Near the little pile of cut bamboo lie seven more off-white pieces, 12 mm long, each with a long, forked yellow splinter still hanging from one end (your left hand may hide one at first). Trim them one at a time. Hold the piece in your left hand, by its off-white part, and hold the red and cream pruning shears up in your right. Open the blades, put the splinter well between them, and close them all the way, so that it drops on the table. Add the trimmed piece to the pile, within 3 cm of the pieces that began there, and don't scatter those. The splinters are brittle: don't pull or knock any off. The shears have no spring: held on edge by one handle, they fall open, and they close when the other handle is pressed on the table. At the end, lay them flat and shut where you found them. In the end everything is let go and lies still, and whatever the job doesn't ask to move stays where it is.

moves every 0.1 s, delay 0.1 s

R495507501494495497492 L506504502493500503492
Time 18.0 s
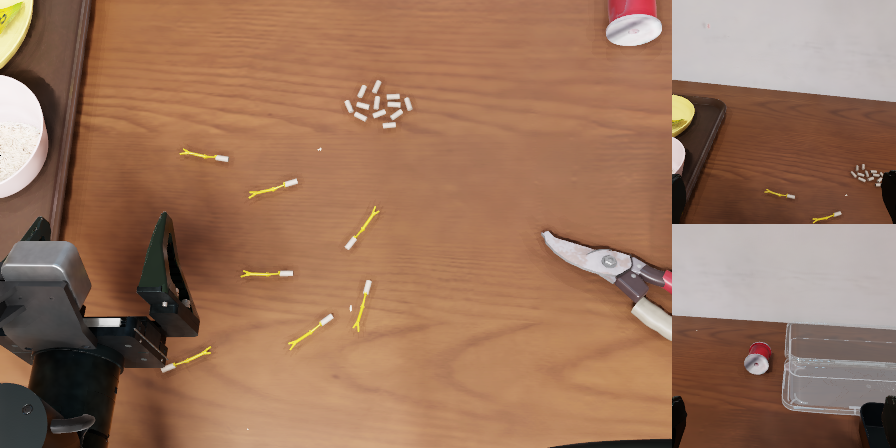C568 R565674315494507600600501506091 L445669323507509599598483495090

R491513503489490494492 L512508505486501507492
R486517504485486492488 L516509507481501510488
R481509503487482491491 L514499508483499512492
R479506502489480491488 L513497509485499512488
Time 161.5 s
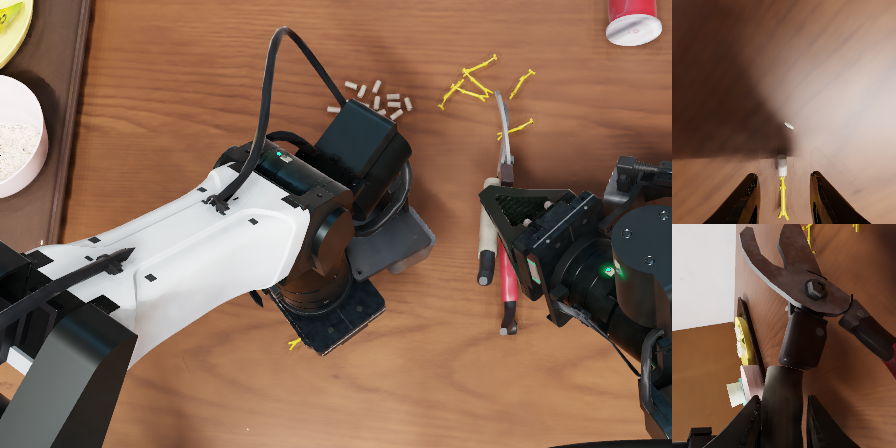C568 R511701331437535570517593469020 L481716314500600500564499423023

L509485515507499496500
L508491513506499497500
L507491512505499497500
L505494509504499498500
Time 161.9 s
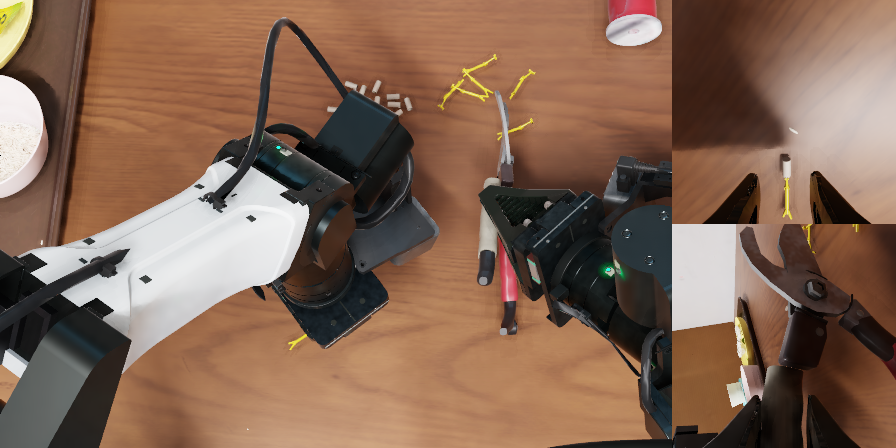C568 R511701331437535570517593469020 L482715316502600502564500423023

L505497508504499498500
L504500507503499498500
L502502503
hold
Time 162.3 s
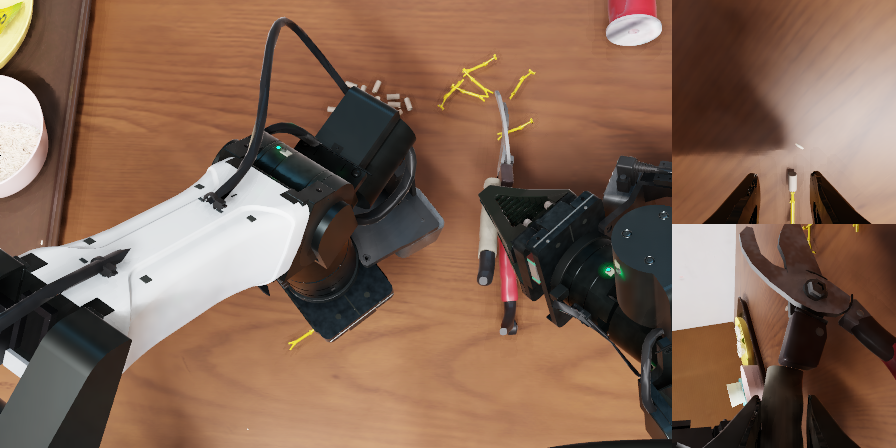C568 R511701331437535570517593469020 L484716318504600505564501423023

hold
L501497502
L501497502
L501497502
L501497502
L501497502
L501497502
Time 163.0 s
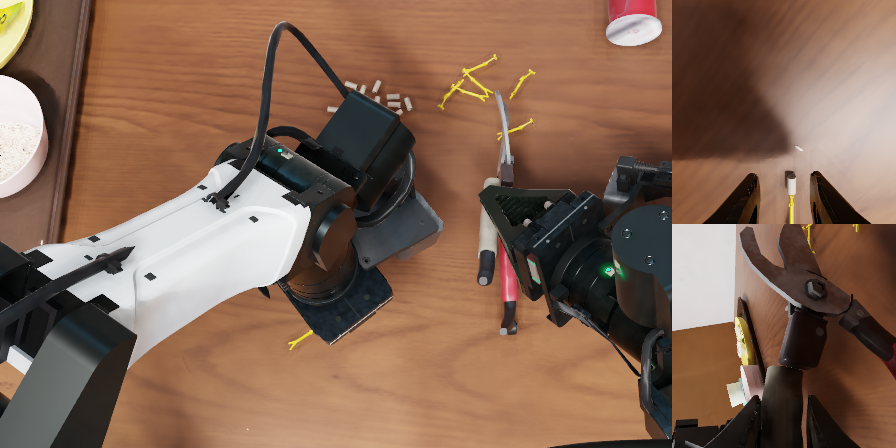C568 R511701331437535570517593469020 L483716317504600505564501423023

L501497502
L501497502
L501497502
L501497502
L501498502
L501498502
L501498502
L501498502
L501498502
L501498502
L501498502
L501498502
L501498501
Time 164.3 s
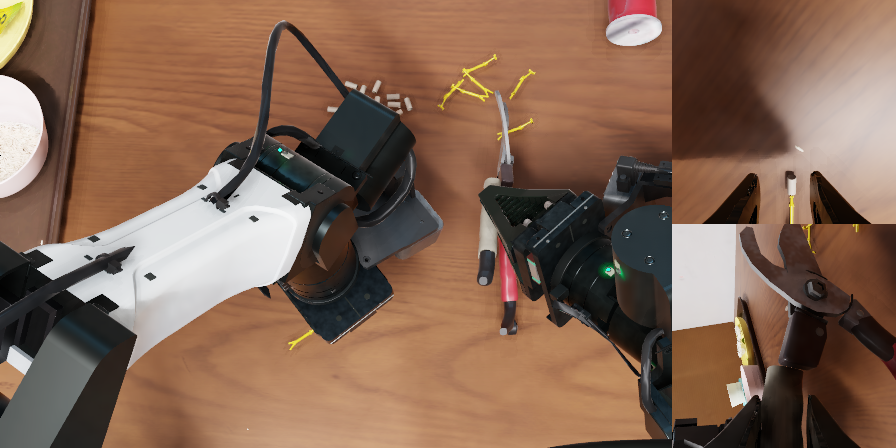C568 R511701331437535570517593469020 L483716318504600505564501423023

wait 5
L498505497498500502500
L496509495497500503500
L496509495497500502500
L494512493496500503500
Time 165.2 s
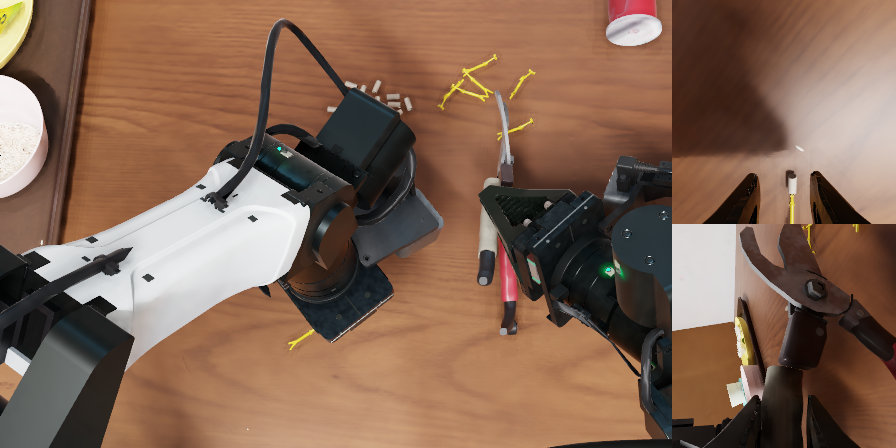C568 R511701331437535570517593469020 L484716318504600505564501423023

L493514491495501504500
L492516490494501504500
L492516490494501504500
L492516490494501504500
L492517490494500504500
L492518489494500505500
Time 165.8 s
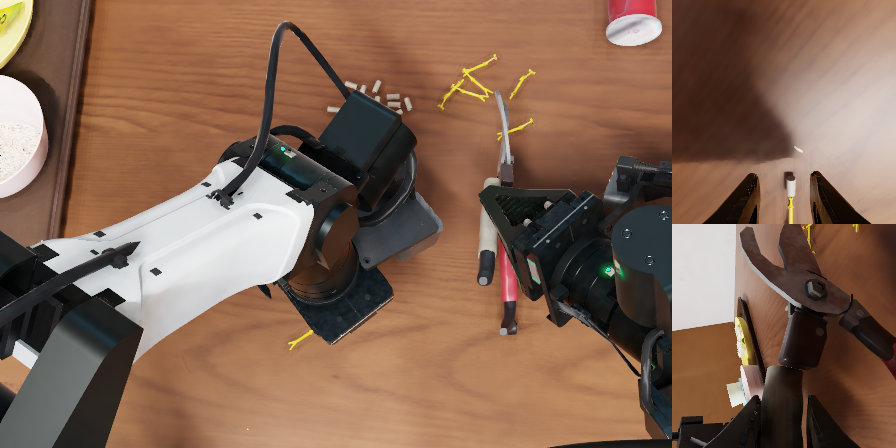C568 R511701331437535570517593469020 L483717317503600503564501423023

L491518489493500505500
L492516490494501504500
L493514491495501504500
L493511492496501503500
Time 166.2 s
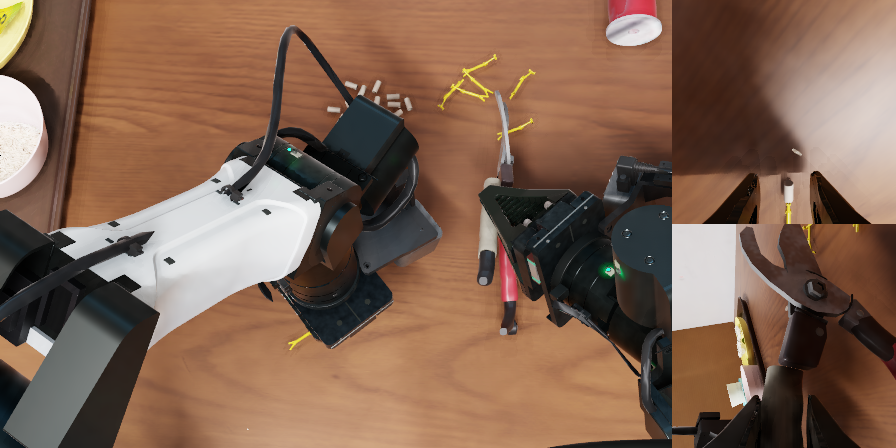C568 R511701331437535570517593469020 L483719316501600501564500423023

L493511492496500503500
L493511492496501503500
L493511491496501503500
L493510492496500503500
L494507493497500502500
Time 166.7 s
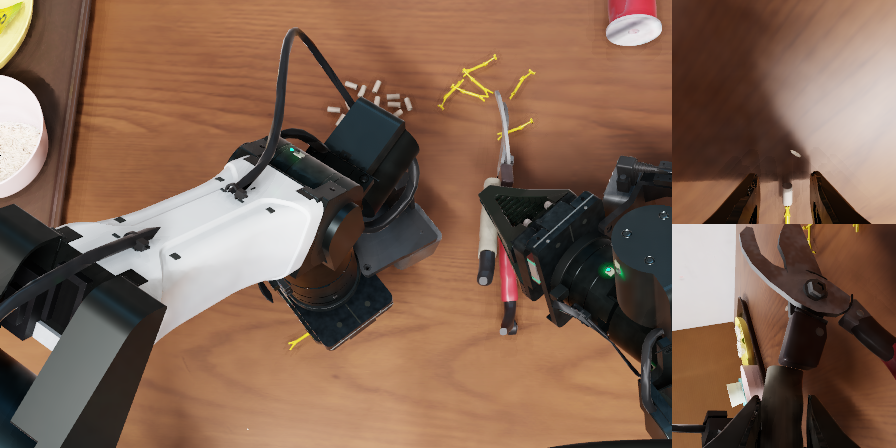C568 R511701331437535570517593469020 L482720315500600499564499423023

L495505494
L497503496
L498502498
L498502498
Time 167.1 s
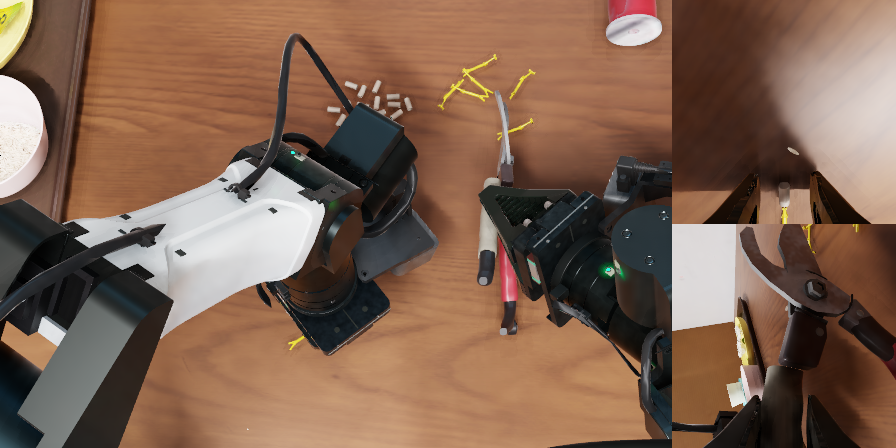C568 R511701331437535570517593469020 L481721315499600498564499423023

L499498500501500500500
L500495501502500499500
L501490503504500498500
L502486505505500497500
L504481508507500496500
L506478510509500495500
L505476508507500496500
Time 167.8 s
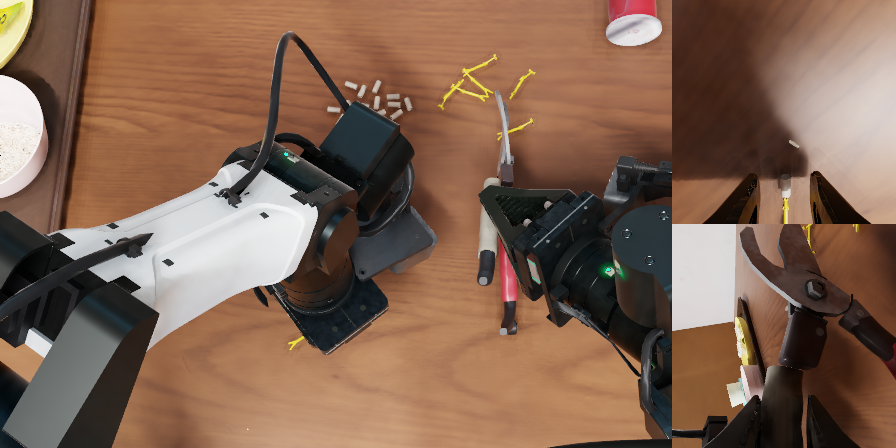C568 R511701331437535570517593469020 L482719315501600501564500423023

L503475506505500498500
L504476507504500498500
L508475512505500497500
L511481516506500497500
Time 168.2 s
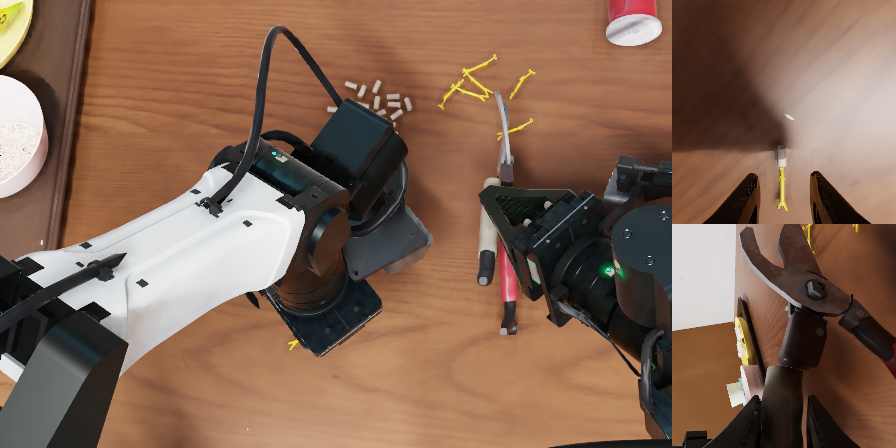C568 R511701331437535570517593469020 L481715314501600500564499423023

L511488516507500496500
L509494513506500497500
L508495512505500497500
L506498509504500498500
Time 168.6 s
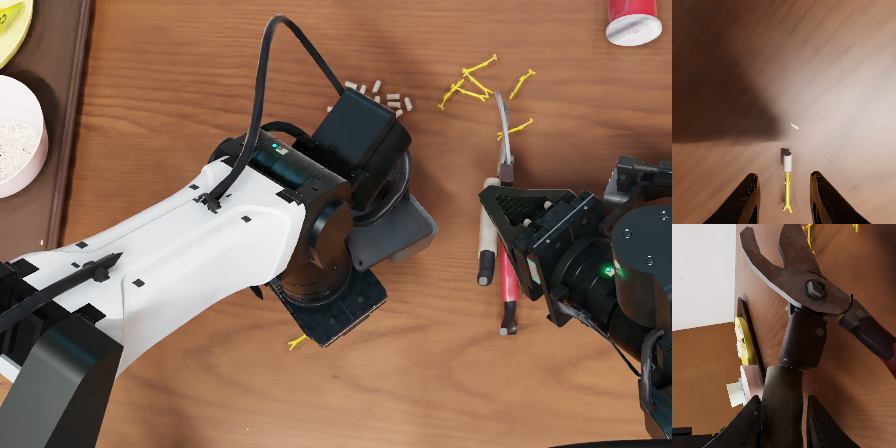C568 R511701331437535570517593469020 L482714316502600502564500423023

L506501508503500498500
L505504506
L503505504
L502503502
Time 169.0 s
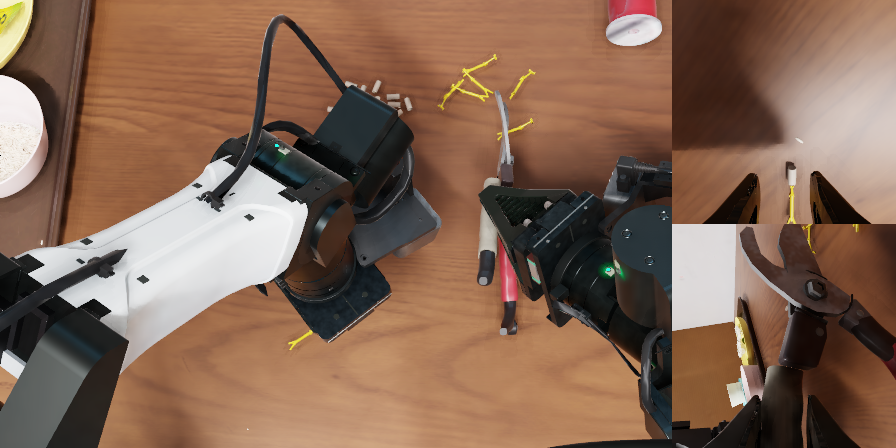C568 R511701331437535570517593469020 L483715317504600504564501423023

L502501501
L502500502
L502500502
L502500502
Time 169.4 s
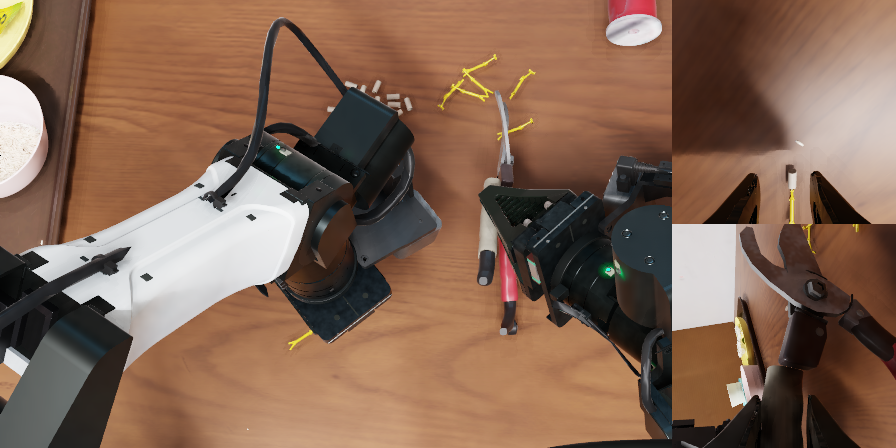C568 R511701331437535570517593469020 L483715317504600504564501423023

L502500501
hold
hold
L499505498499500501500
L498509495497500502500
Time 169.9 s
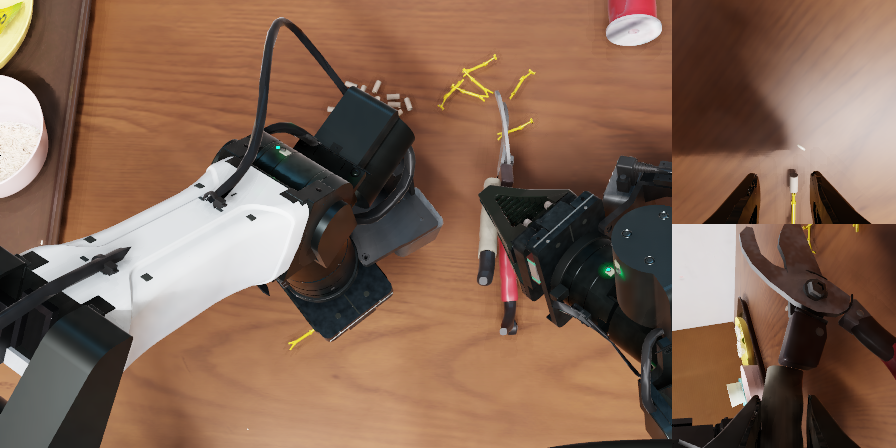C568 R511701331437535570517593469020 L483716318504600505564501423023

L497508495497500502500
L497508495497500502500
L498507495497500502500
L497508495497500502500
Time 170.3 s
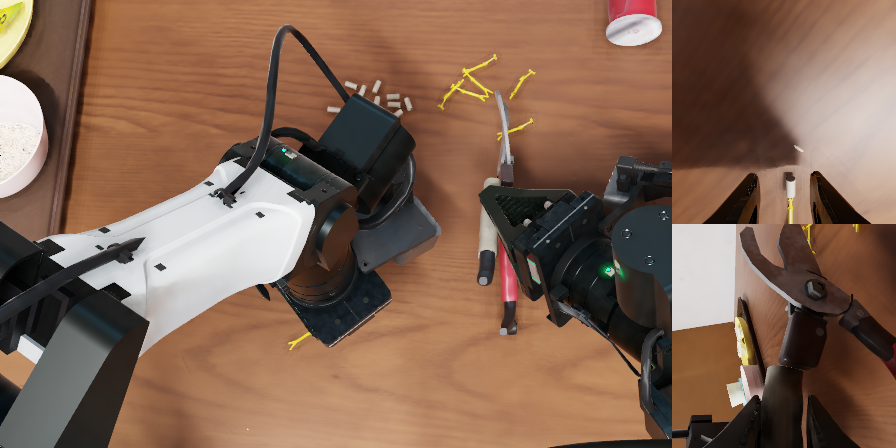C568 R511701331437535570517593469020 L482719316502600501564500423023

L497507495497500502500
L498506496498500502500
L498506497498500502500
L498506496498500502500
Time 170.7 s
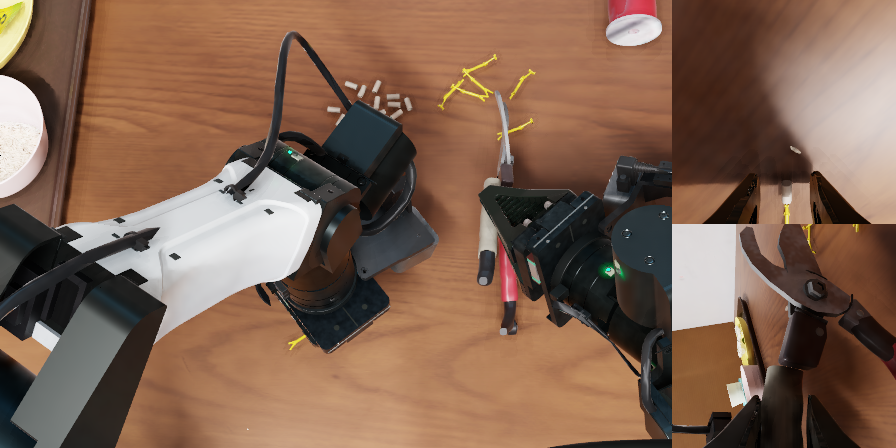C568 R511701331437535570517593469020 L481721315500600498564499423023

L498504497
L499503498
L499503498
L499503498
L498503498
L498503498
L499503498
L499503498
L499503498
L498503498
L498503498499499501483
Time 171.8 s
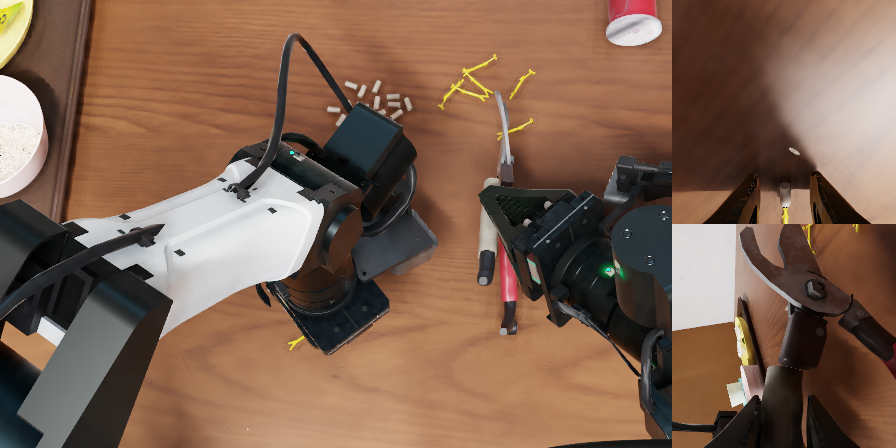C568 R511701331437535570517593469020 L481721315499600498564499423023

L498503498499499501483
L498503499499500502494
L497503500
L497503500
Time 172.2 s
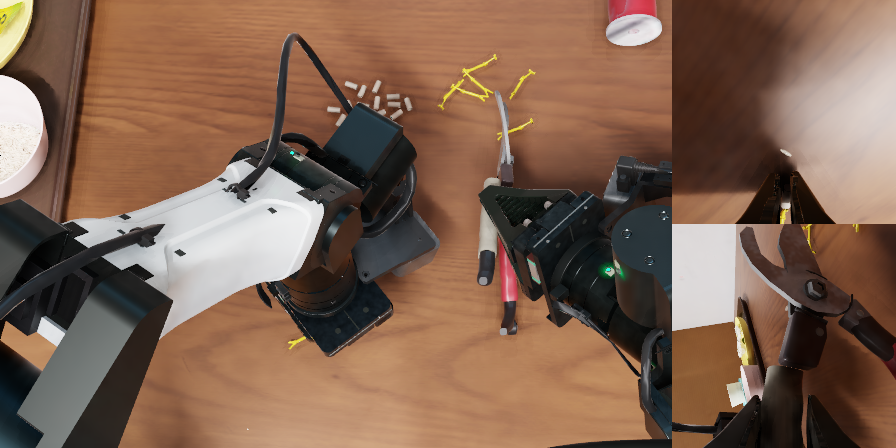C568 R511701331437535570517593469020 L482721314501600497564497423004

L497503500
L497496500
L497489500
L498478502
L501468506
L507458513506500498500
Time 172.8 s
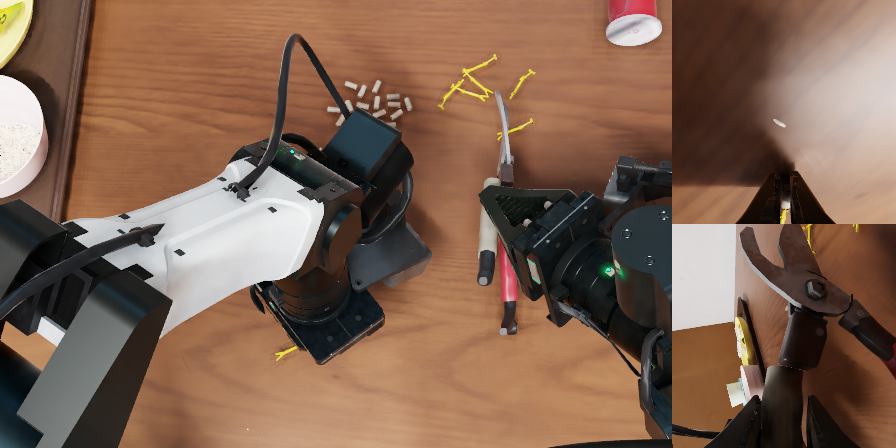C568 R511701331437535570517593469020 L479720310495599491564496424004

L509453516508500496500
L509463515508477497500
L508475513507454499500
L506484510506435500500
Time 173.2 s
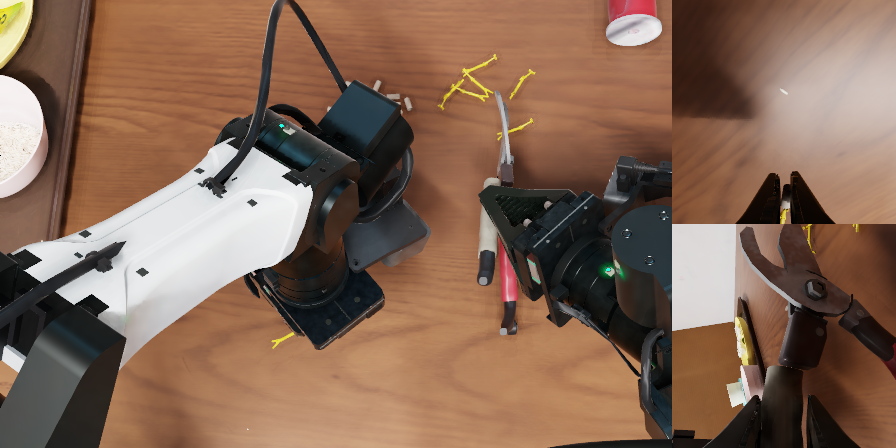C568 R511701331437535570517593469020 L480711313497600493575498434004

L505486509506425501500
L506486509506421501500
L506486509506419501500
L505486509506418501500
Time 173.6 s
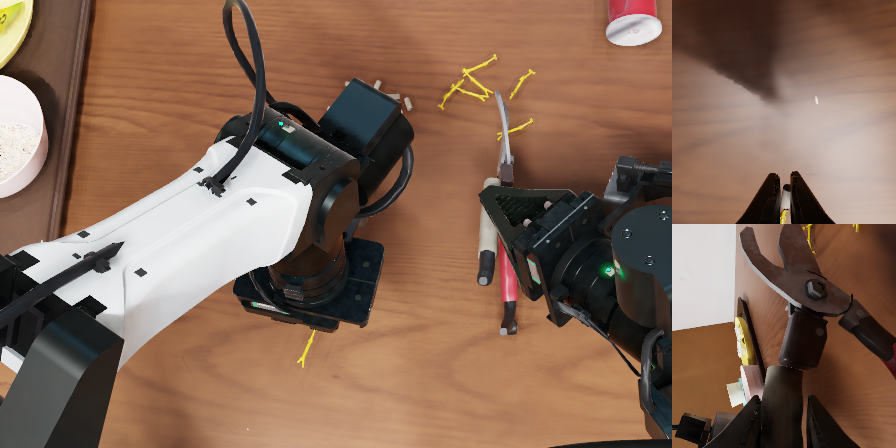C568 R511701331437535570517593469020 L479711314497600494600503501004

L505486509506417501500
L510486523506433499500
L515485538507449498500
L519487547506464497500
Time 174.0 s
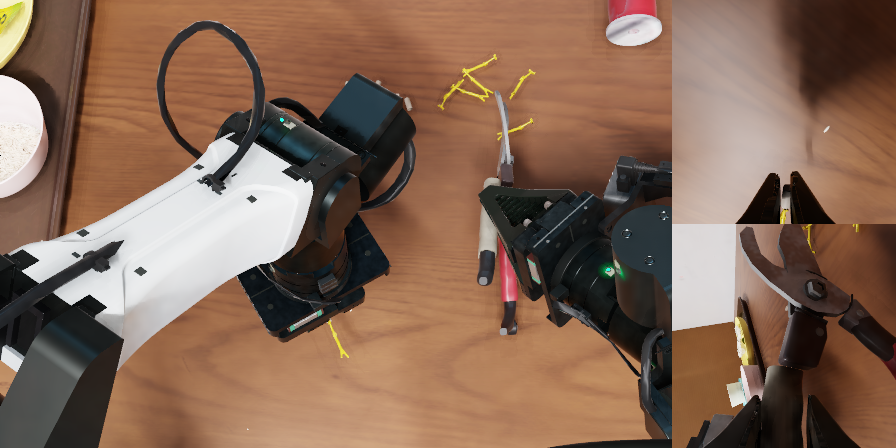C568 R511701331437535570517593469020 L481710320499600498577502564004

L516491547504471497500
L512491539503478498500
L513491539503481497500
L514490542503481497500
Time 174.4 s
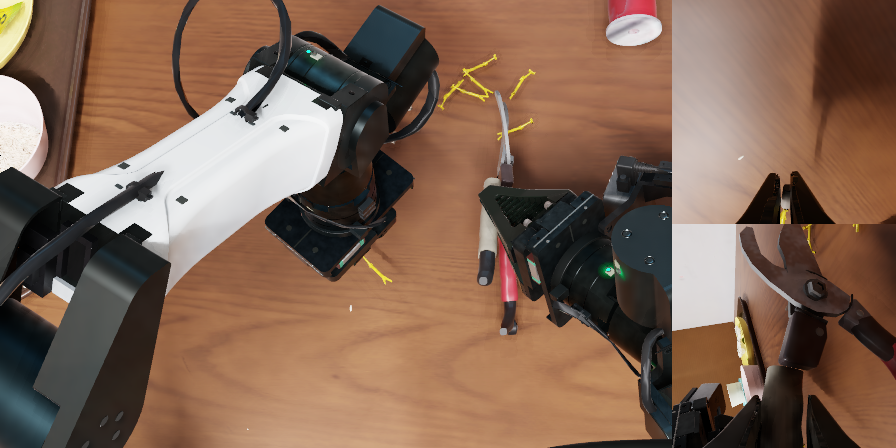C568 R511701331437535570517593469020 L485709333501600500560499580004

L513491539502483497500
L513491540502483497500
L514491542502482497500
L513491539503483496500
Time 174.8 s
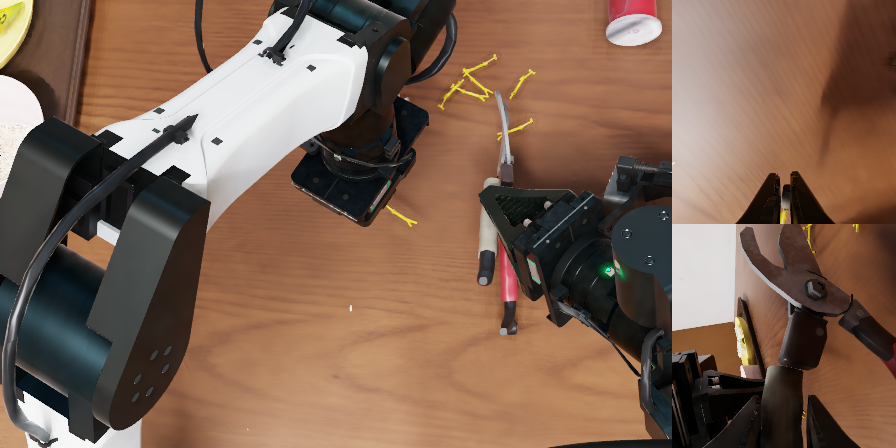C568 R511701331437535570517593469020 L489709345502600502546498589004

L513491539503483496500
L513491538502483496500
L514491538502484496500
L514493532502483496500
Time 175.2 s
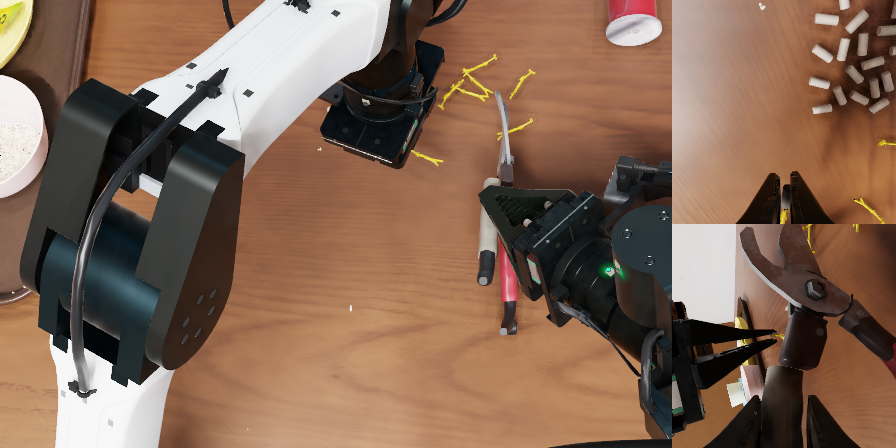C568 R511701331437535570517593469020 L493709356504600504532495594004

L514493526502484496500
L513493522501485497500
L510493517501487497500
L511494513501488497500
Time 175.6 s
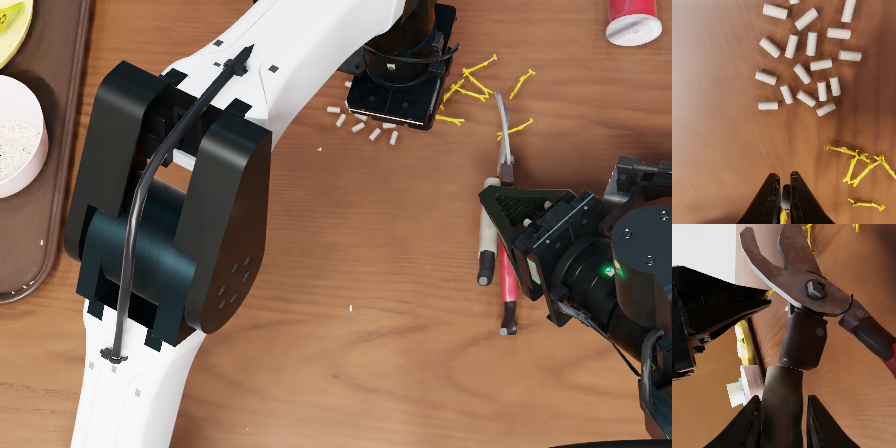C568 R511701331437535570517593469020 L497709363505600505519494598004

L512494509501489497500
L513494507501489497500
L512495506501490497500
L513495504501493497500
